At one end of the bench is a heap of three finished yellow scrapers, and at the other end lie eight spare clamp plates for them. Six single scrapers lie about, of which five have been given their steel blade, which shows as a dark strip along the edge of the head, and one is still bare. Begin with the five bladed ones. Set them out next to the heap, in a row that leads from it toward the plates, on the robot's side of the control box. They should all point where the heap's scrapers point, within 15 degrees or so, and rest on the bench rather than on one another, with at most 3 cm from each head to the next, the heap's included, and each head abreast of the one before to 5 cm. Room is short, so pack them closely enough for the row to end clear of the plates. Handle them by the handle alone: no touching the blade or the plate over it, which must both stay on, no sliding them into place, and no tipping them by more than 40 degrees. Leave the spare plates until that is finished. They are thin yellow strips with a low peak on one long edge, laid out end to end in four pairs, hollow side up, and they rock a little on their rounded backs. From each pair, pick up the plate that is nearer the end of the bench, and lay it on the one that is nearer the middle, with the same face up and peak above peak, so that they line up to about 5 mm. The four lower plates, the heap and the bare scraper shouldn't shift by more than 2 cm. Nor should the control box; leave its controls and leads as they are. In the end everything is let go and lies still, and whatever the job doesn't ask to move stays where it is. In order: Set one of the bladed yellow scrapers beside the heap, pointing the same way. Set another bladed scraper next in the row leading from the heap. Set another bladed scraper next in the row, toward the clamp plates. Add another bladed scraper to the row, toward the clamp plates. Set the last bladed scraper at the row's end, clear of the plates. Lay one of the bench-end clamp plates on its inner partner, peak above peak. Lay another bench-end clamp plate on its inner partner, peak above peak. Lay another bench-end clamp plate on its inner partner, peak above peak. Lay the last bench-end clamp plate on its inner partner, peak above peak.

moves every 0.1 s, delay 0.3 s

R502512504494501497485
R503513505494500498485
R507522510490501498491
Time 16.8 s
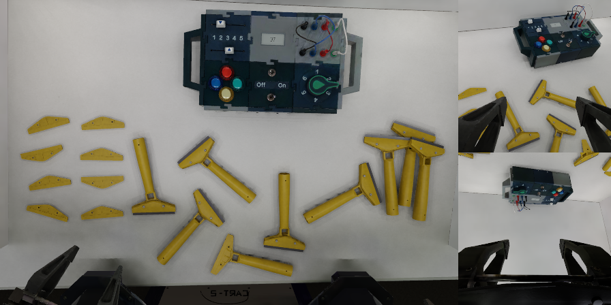C594 R558618187476558578403492476069 L450630200536556575593488465071

R509528514488501499500
R509536518487502501500
R504538517487500501500
R503537516488499500500
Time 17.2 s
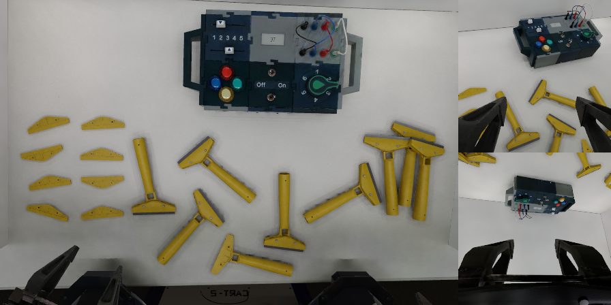C594 R562626190481568571402496478058 L450630200536556575593488465071

R505537516489500499500
R506536515490501499500
R507536514489505501500
R508537514488508503500
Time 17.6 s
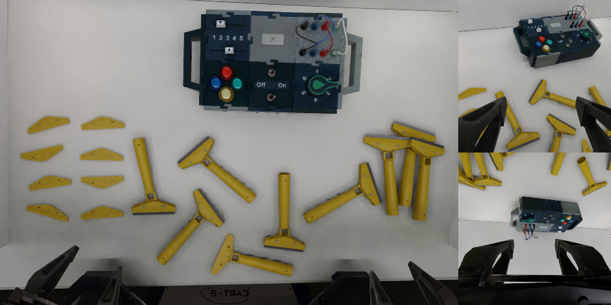C594 R563638195481577561402493480058 L450630200536556575593488465071

R506529511490508503500
R505531509489509503500
R505534509488511503500
R503528507491508502500
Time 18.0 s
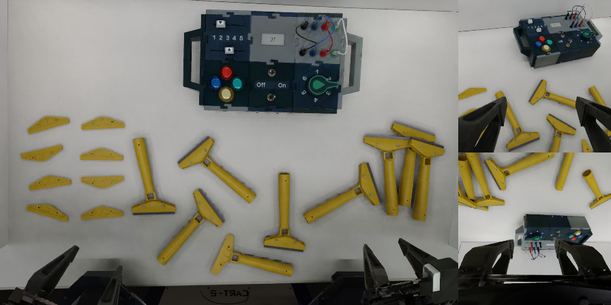C594 R566651200484585551401488489058 L450630200536556575593488465071

R502528506491508502500
R502533507489510502500
R500525505491507501500
R500525504491508501500
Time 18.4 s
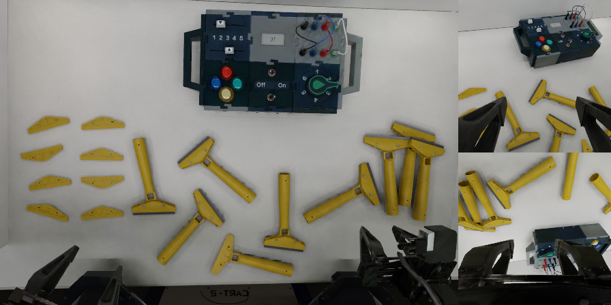C594 R568661202487591541401484504058 L450630200536556575593488465071

R500530504489511501500
R501535505487513500500
R500535504487513499500
R500531506488514499500
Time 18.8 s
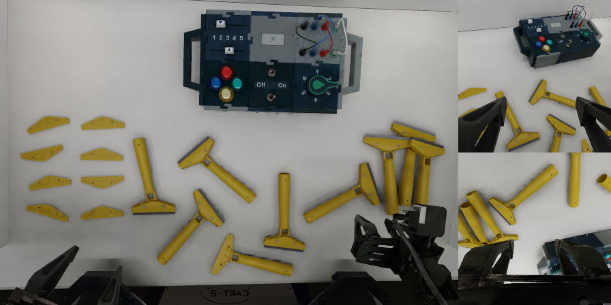C594 R569675204491596526404484524058 L450630200536556575593488465071

R500528508488514498500
R500526508488514497500
R499525508489513497500
R499524508493514498500
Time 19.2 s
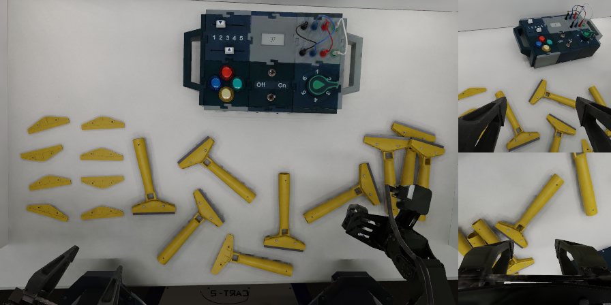C594 R570688203496600508411493545058 L450630200536556575593488465071

R499523508497515498500
R499513507500510499500
R498511508502509499500
R498511508503511500500
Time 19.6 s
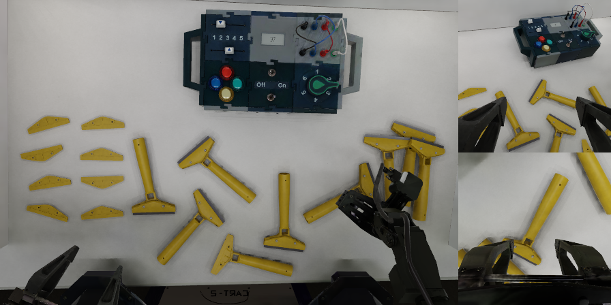C594 R570698203499600497421501561058 L450630200536556575593488465071

R498510508503510500500
R498509505502510500500
R498507504502510500500
R498506503502509500500
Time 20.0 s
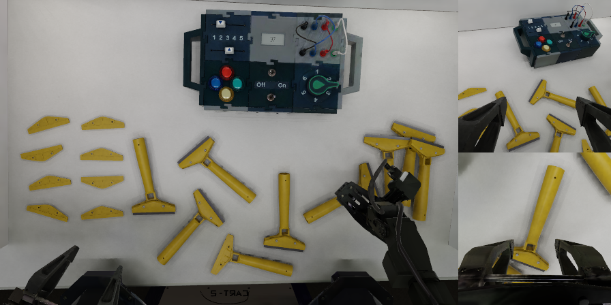C594 R571704205499600497431501573058 L450630200536556575593488465071

R498505502502508500500
R498505501501509500500
R498505501501510499500
R498506500501511499500
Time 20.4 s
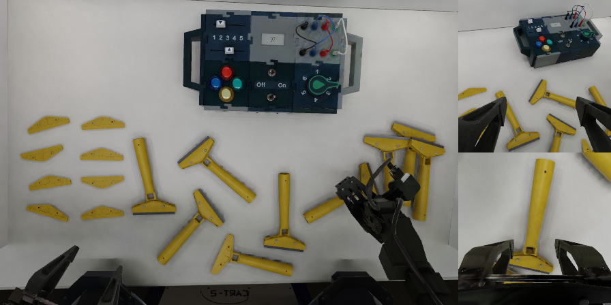C594 R570706205499600498440501580058 L450630200536556575593488465071

R498503500501507500500
R498500500
R498498499
R498497500
